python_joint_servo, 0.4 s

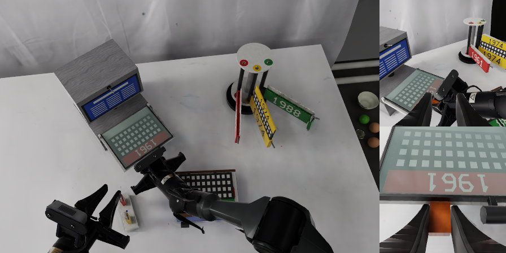R joints 56 123 -70 64 -21 -47, 370 104 76, 71 43 -55, 52 -86 0, 20. L joints -29 35 -31 -1 18 1, 213 161 301, 82 -48 -29, -51 -86 -3, 24. Camera 3 7 944, 47 -3 -88, -11 -99 -2
right.servo_j([0.981, 2.142, -1.230, 1.109, -0.372, -0.824])
right.gripper.move(0.020)
left.servo_j([-0.513, 0.614, -0.540, -0.022, 0.313, 0.022])
left.gripper.move(0.024)

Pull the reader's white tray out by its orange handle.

right.servo_j([0.980, 2.134, -1.218, 1.126, -0.354, -0.844])
right.gripper.move(0.009)
left.gripper.move(0.025)
